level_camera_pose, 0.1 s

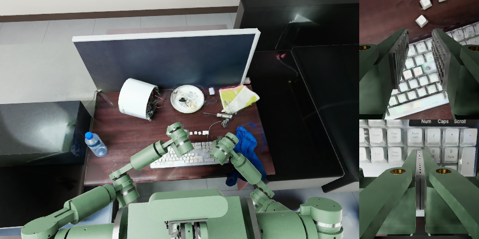R 203 1160 478, -2 97 26, 100 0 8, 0. L 6 1083 513, 7 94 32, 97 1 -24, 23. Camera 1201, 0 87 50, 100 0 0
R551790369498597526600500508000 L501771378507594532597501476023

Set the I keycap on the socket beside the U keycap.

L502774380510595530594502465025
